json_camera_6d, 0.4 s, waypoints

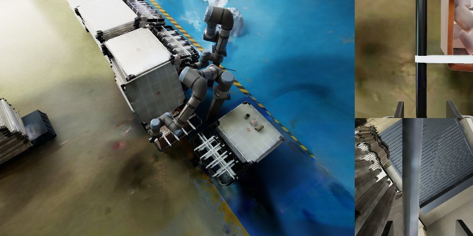R 46 -464 1630, -84 38 -39, 52 37 -77, 70. L -202 212 1527, -10 56 83, 81 -44 39, 50. Camera 1934, 2 -45 -89
{"right": {"position": [0.046, -0.464, 1.630], "rotation": [0.148, 0.845, 0.513, 0.522, 0.374, -0.766], "gripper": 0.070}, "left": {"position": [-0.202, 0.212, 1.527], "rotation": [-0.580, -0.706, 0.406, 0.808, -0.439, 0.392], "gripper": 0.050}}

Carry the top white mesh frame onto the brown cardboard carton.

{"right": {"position": [0.046, -0.464, 1.629], "rotation": [0.150, 0.840, 0.522, 0.519, 0.383, -0.764], "gripper": 0.070}, "left": {"position": [-0.202, 0.210, 1.525], "rotation": [-0.581, -0.707, 0.404, 0.808, -0.441, 0.390], "gripper": 0.050}}
